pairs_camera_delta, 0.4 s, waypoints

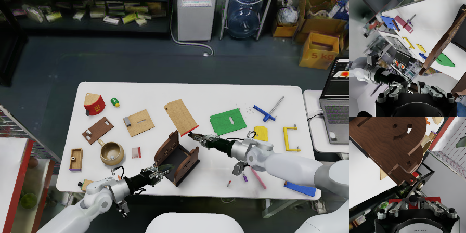R 68 75 1202, -83 -25 50, -54 11 -84, 18. L -13 194 1142, 85 -33 40, -48 -20 85, 20. Camera 1338, -2 -46 -89

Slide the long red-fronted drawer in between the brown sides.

R: position x=-25 y=+64 z=-104 rotation rx=-9.9 ry=-18.2 rz=+16.4 grip=-18 | L: position x=-5 y=-29 z=-27 rotation rx=-12.7 ry=+19.5 rz=-8.6 grip=-1
